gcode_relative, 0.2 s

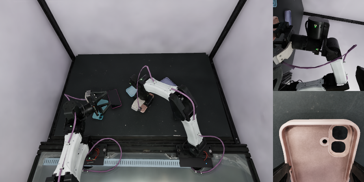R 294 -12 42, 0 3 -100, 51 86 2, 76. L 220 184 233, 57 -82 -4, 14 5 99, 93. Camera -156 -1 940, 52 3 -86, 1 -100 -3

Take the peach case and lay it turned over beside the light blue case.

T1 G91 G1 X-0.4 Y0.3 Z-5.8 A0.1 B0.1 C-0.1 S69.6
T2 G91 G1 X0.0 Y0.0 Z0.0 A0.0 B0.0 C0.0 S93.4
